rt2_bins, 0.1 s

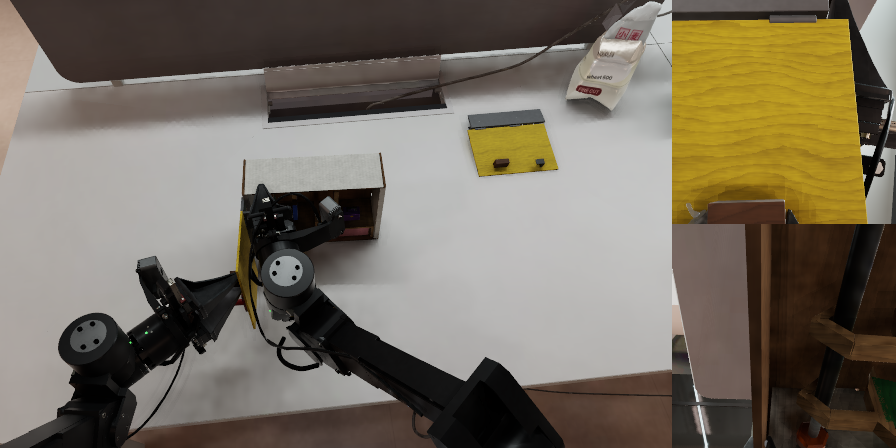R 558 86 160, 98 19 0, 0 0 -100, 3. L 423 131 139, 61 -78 -9, 15 0 99, 26. Camera 155 7 756, 50 -3 -87, -8 -100 0

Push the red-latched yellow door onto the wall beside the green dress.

0 128 128 127 128 129 128 255 129 128 125 128 123 128 255
